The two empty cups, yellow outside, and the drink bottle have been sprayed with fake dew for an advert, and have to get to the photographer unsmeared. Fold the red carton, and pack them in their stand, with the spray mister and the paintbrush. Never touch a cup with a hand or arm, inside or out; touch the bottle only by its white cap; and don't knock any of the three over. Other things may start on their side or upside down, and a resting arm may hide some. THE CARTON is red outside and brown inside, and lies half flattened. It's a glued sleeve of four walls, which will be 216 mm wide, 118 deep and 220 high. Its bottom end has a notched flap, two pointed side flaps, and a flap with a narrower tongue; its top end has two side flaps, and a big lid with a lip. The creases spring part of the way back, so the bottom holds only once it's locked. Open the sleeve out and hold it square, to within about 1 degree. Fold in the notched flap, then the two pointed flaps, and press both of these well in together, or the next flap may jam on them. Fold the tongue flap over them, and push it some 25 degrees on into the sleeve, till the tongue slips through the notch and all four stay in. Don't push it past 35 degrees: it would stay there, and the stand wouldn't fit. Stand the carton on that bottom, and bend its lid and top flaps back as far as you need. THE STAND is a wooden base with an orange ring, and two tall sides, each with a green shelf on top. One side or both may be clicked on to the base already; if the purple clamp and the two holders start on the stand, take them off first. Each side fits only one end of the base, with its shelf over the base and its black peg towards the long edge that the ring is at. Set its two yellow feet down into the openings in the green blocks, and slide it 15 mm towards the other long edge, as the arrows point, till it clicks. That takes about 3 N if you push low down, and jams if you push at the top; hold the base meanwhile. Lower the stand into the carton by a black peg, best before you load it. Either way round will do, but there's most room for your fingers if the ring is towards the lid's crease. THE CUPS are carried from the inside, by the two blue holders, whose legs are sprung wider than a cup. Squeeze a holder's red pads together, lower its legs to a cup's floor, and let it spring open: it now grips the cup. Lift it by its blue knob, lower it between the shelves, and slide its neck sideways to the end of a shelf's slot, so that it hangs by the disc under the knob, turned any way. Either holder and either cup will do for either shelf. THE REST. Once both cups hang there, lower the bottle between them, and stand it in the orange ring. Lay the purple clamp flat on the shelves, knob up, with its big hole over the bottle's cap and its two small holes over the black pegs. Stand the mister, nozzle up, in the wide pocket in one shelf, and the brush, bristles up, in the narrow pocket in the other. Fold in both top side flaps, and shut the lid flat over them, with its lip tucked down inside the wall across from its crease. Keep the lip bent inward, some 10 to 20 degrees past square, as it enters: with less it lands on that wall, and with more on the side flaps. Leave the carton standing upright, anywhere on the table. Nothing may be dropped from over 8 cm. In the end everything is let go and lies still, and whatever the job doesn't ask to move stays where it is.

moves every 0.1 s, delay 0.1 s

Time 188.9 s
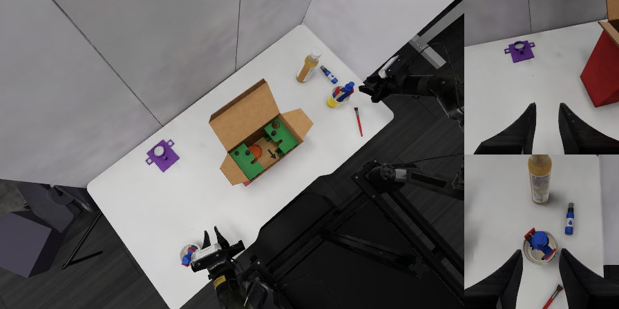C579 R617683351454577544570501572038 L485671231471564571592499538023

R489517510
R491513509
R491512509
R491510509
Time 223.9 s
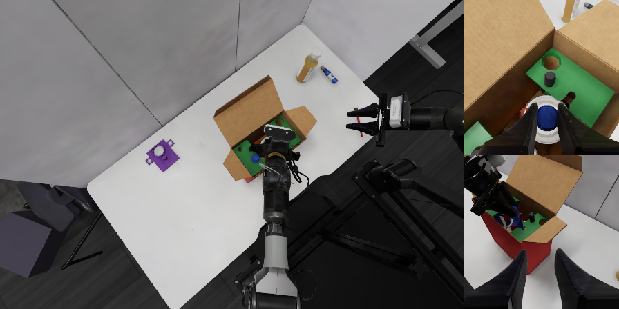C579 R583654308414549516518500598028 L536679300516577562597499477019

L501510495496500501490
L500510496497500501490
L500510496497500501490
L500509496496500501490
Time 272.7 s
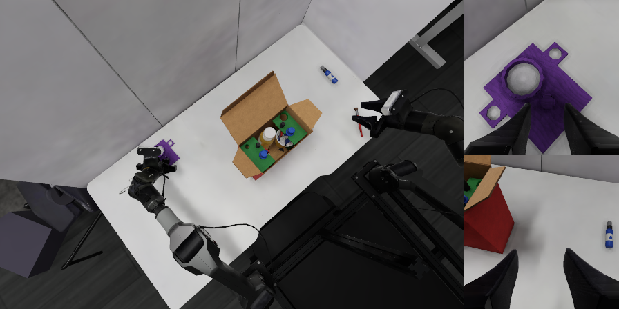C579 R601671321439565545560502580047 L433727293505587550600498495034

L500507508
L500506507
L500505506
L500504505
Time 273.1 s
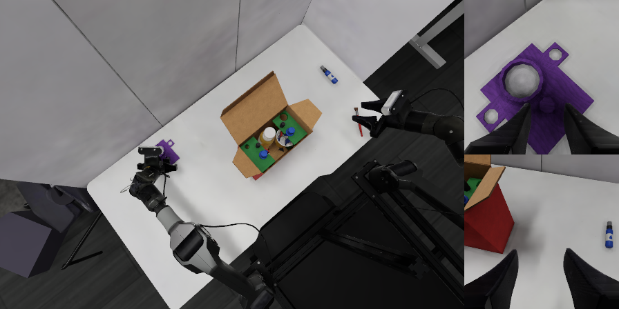C579 R601671321439565545560502580047 L433728294504587550600498495034

L499504505
L500504505
L500504505
L500503504501499501467
L500502503500499501467
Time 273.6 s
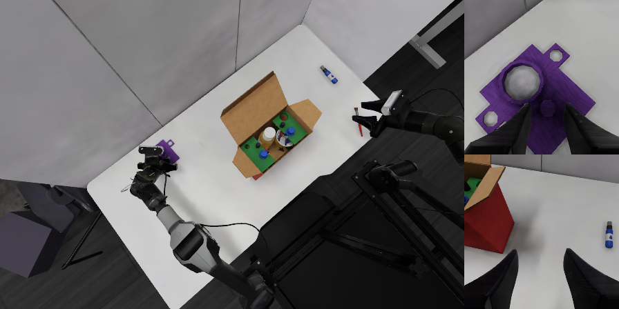C579 R601671321439565545560502580047 L433729295504586550600499495026

L500501501500499501481
L500501500500500500486
L501501500500500500486
L500501500500500500486
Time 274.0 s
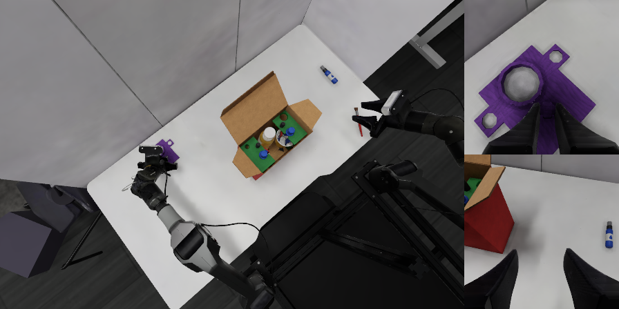C579 R601671321439565545560502580047 L433729295503586550600499495015

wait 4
R496498498501497501500 L501496499
R492497496501495502500 L501491499
R484492491502490503500 L505477501
R478489487502486505500 L508463503
R481490488502488504500 L508465503
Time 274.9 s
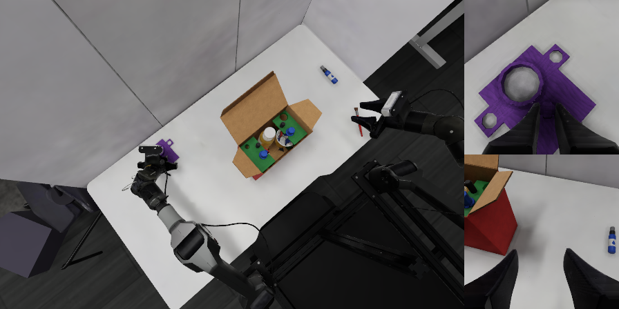C579 R599670320435563543556501583047 L433728296502586550600500496015

R481487487502487504500 L511460503500499500490
R481486487502487505500 L514457503
R478485485503485505500 L517452504500498499490
R484490489501488504500 L514464502
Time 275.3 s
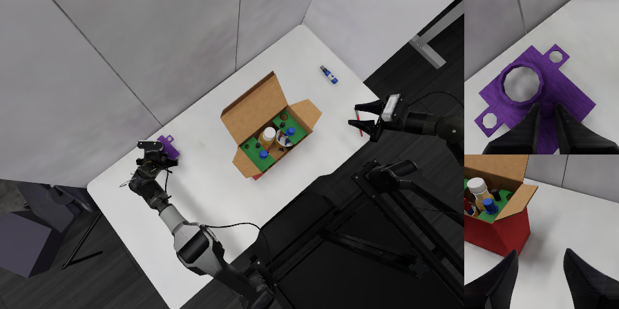C579 R593666316427557537545501589047 L436717297502587550600500497015

R485490490501489504500 L516465501500498499490
R484489489501489504500 L517462500499497499490
R483487487502488505500 L521456499499496499490
R486490490502490504500 L517465499
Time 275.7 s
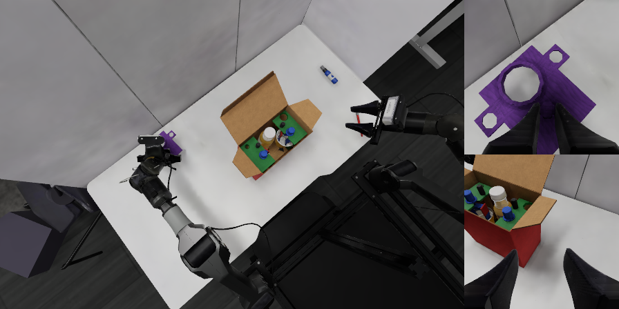C579 R590663313421554531536500593047 L440708298501587550600499499015

R489492492501492503500 L517464499500497499490
R491493493500493502500 L519463497500497499490
R491493493500494502500 L523458497500496499490
R493495494500495502500 L518465497
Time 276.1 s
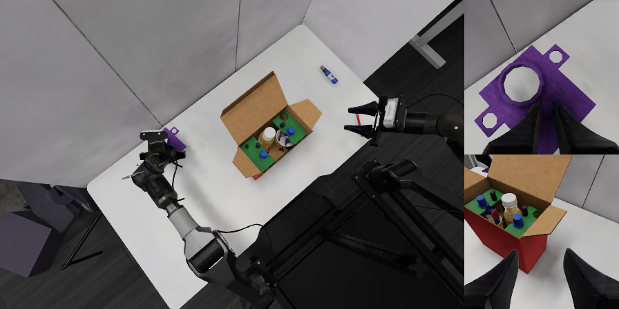C579 R586660311417550526529499596047 L447696299500587549600499503015

R494497496500496501500 L519466496501497500490
R496498497500497501500 L520465495501497500490
R497498498 L523460495501496500490
R497498499 L518468495
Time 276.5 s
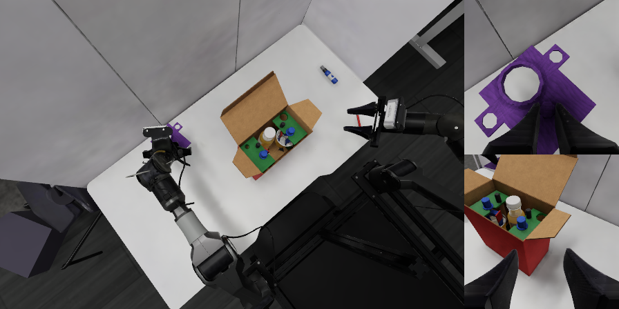C579 R585660310416549524527498596047 L453686299498586551600499506015

R497499498 L518467495502497500490
R497499498 L519464494503497501490
R498499499 L522459494503497501490
L518467495503498501490
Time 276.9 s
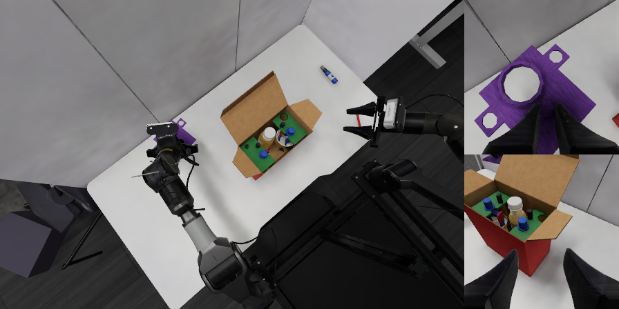C579 R585659310416549523526499597047 L459676299495585553600500509015

L518467494503498501490
L519463493504498502490
L523459492505497502490
L518469493504498502490
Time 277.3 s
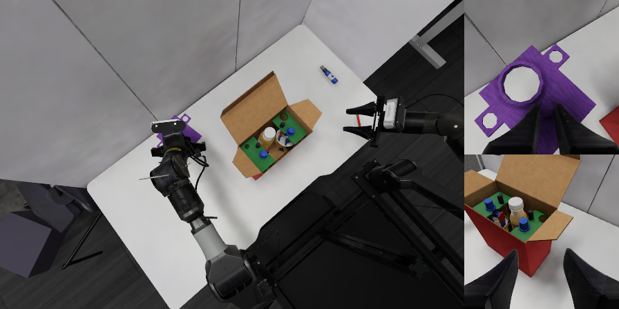C579 R585659310416549522525499597047 L465665298493582556599501511015

L519470493504498501490
L521468493504498501490
L525463493505498502490
L519470493504498502490
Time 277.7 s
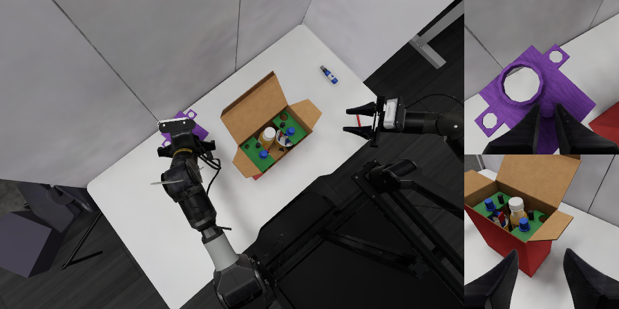C579 R585659310415549522525499597047 L472656297490579560599502513015

L521471492505499501490
L525470492505499501490
L530468492505500501490
L535470492505501501490
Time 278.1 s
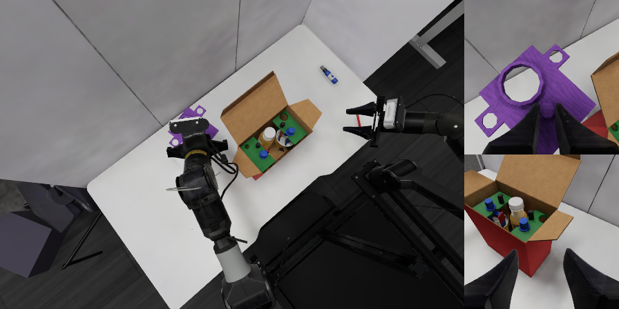C579 R585659310415549522525499597047 L480648296489576564599503513015

L538475492504501500490
L532482493
L533491495501502499490
L536498495499503499490
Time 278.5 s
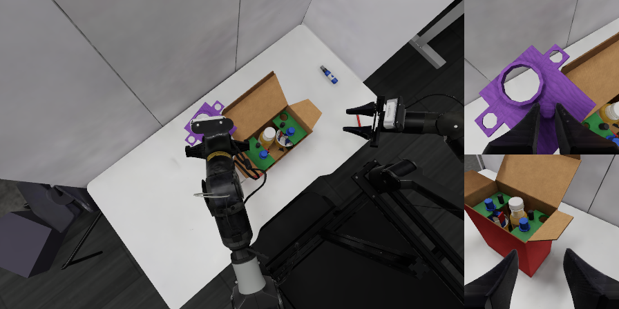C579 R585659310415549522525499597047 L492641295490573567599503511015

L534500496498503499490
L534504498498503499490
L534508498497503499490
L536512499495504499490
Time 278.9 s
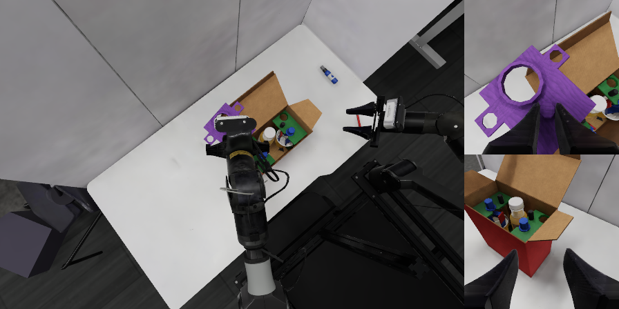C579 R585659310415549522525499597047 L505643295495576565600502505015

L536515501495504499490
L534519502495504500490
L533525503493503500490
L521518503495502500490
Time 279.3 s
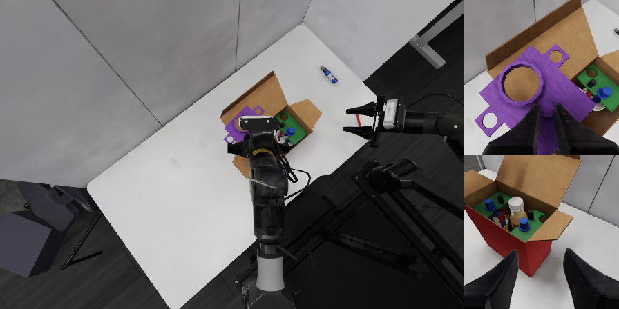C579 R585659310415549522525499597047 L518649296500579561600501499015

L521518504496501500490
L523521505496502500490
L527524506496502500490
L520519506497501500490
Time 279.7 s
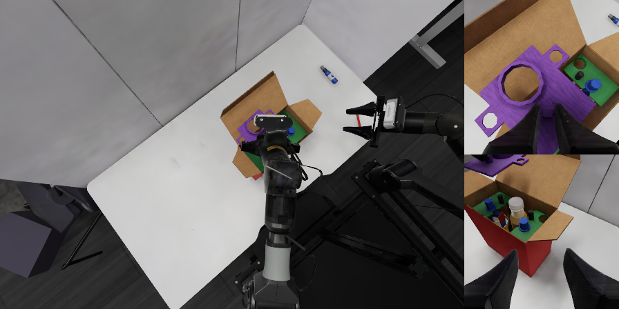C579 R585659310415549522525499597047 L527656296502583556600501495015

L516516505498501500490
L513513505
L512513505499500500490
L511512505
